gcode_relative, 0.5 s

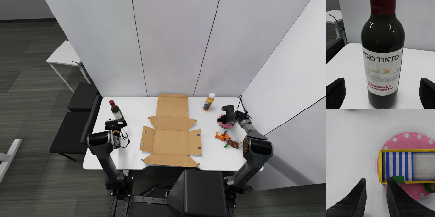R 431 -359 100, 41 7 -91, 14 -99 -1, 23. L 409 405 116, 93 23 -28, 24 -97 0, 84. Camera -83 47 1022, 55 3 -84, 3 -100 -1

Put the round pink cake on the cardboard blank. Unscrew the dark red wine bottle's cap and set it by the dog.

T1 G91 G1 X7.3 Y0.5 Z-11.9 A0.0 B0.0 C0.0 S21.8
T2 G91 G1 X17.5 Y3.2 Z-3.4 A0.1 B-0.2 C-0.1 S83.9
